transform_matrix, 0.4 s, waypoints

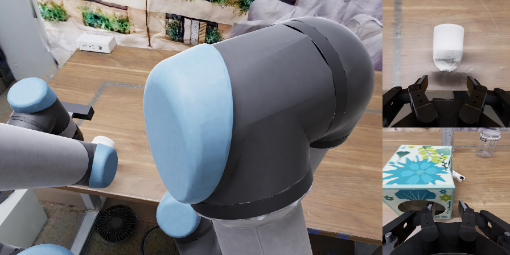R 370 66 58, 79 -3 -62, -4 -100 1, 44. L 340 379 72, 24 0 -97, -3 -100 -1, 70. Camera -119 0 713, 70 13 -70, 18 -98 -1
right matrix: 0.616 -0.040 0.787 0.370 -0.020 -0.999 -0.035 0.066 0.788 0.005 -0.616 0.058; gripper: 0.044
left matrix: 0.970 -0.028 0.242 0.340 -0.029 -1.000 -0.002 0.379 0.241 -0.005 -0.970 0.072; gripper: 0.070

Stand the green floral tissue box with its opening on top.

right matrix: 0.616 -0.046 0.786 0.373 -0.024 -0.999 -0.039 0.065 0.787 0.006 -0.616 0.056; gripper: 0.000
left matrix: 0.970 -0.029 0.241 0.340 -0.030 -1.000 -0.002 0.379 0.240 -0.005 -0.971 0.072
